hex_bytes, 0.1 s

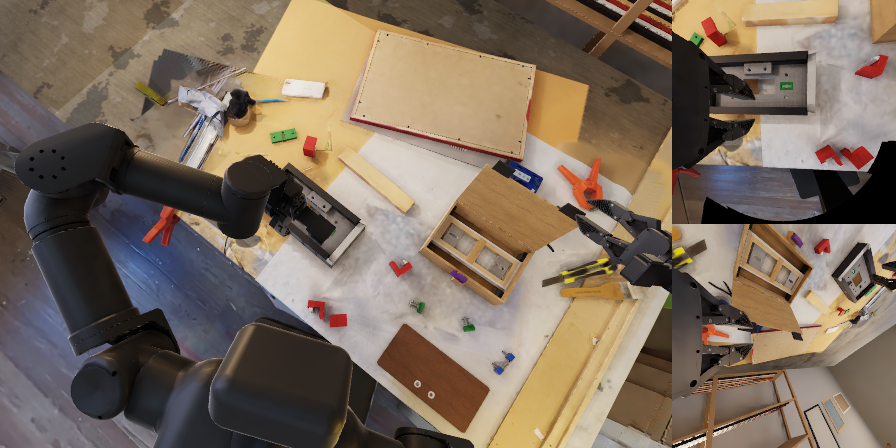R 519 679 239, -29 57 77, 30 -71 64, 31. L -101 866 263, 0 100 0, -64 0 -77, 39. Camera 957, 1 96 29, 100 -1 0

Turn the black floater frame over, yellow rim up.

800800800800800800B938058058267F78007FFA4F
